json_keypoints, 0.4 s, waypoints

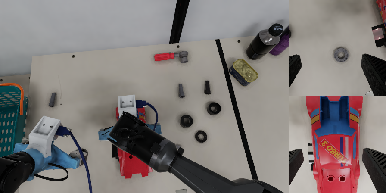R 276 -7 93, 16 3 -99, -1 -100 -4, 95. L 250 191 113, 27 -11 -96, -36 -93 0, 95. Camera 169 -44 723, 33 -3 -94, -11 -99 -1
{"right": {"points": [257.1, -11.3, 211.0, 276.8, 50.2, 94.8, 275.6, -64.5, 90.5]}, "left": {"points": [218.2, 203.7, 227.9, 229.6, 137.3, 113.1, 271.3, 244.4, 112.9]}}

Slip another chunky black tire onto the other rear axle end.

{"right": {"points": [270.9, -32.4, 211.8, 291.3, 28.7, 95.2, 289.4, -86.8, 91.6]}, "left": {"points": [225.5, 182.8, 228.3, 241.6, 115.7, 114.4, 277.5, 225.5, 113.4]}}
